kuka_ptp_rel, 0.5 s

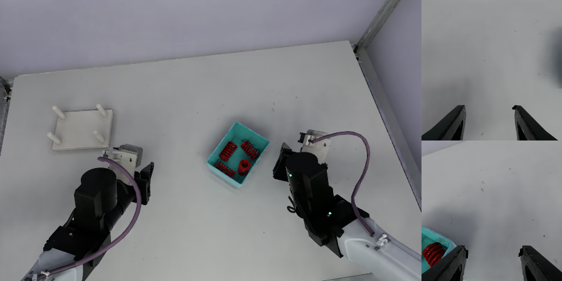R joints 22 84 38 8 29 31, 387 -236 106, 83 -18 -53, -30 -94 -16, 44. L joints -25 88 43 11 1 -4, 392 130 110, 76 -34 -56, -37 -93 7, 44. Camera 151 -3 761, 40 -5 -92, -13 -99 0

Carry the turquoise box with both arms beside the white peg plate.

R: PTP_REL {A1 9.66, A2 9.13, A3 16.07, A4 -22.55, A5 10.04, A6 25.47}
R: GRIP(43.7)
L: PTP_REL {A1 -6.89, A2 16.29, A3 26.05, A4 -18.71, A5 7.31, A6 0.69}
